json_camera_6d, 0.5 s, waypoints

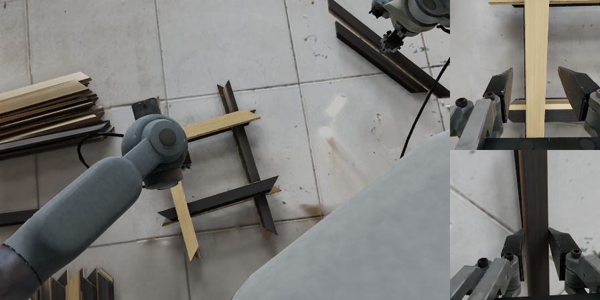R 347 -221 1205, -6 18 98, 67 -72 17, 23. L -110 40 1113, -3 15 99, 96 -28 7, 44. Camera 1188, 0 -24 -97
{"right": {"position": [0.347, -0.221, 1.205], "rotation": [-0.740, -0.669, 0.075, 0.670, -0.722, 0.171], "gripper": 0.023}, "left": {"position": [-0.110, 0.040, 1.113], "rotation": [-0.289, -0.948, 0.136, 0.957, -0.282, 0.068], "gripper": 0.044}}

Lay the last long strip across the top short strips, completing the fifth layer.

{"right": {"position": [0.343, -0.223, 1.189], "rotation": [-0.744, -0.664, 0.073, 0.665, -0.726, 0.177], "gripper": 0.000}, "left": {"position": [-0.110, 0.037, 1.103], "rotation": [-0.289, -0.948, 0.134, 0.957, -0.280, 0.076], "gripper": 0.046}}
